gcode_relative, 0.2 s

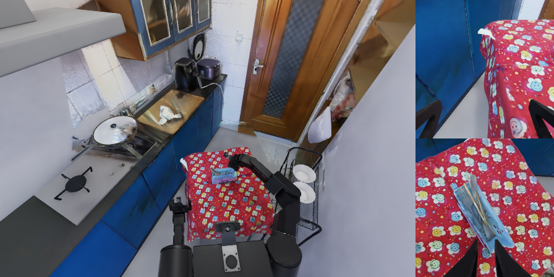R 601 -112 244, 41 40 -82, 84 -51 17, 18. L 438 241 97, 92 2 -39, 2 -100 0, 99. Camera -116 79 1253, 70 -4 -71, -7 -100 -1

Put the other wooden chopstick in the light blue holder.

T1 G91 G1 X-0.2 Y-0.6 Z-0.1 A0.0 B0.0 C0.0 S19.9
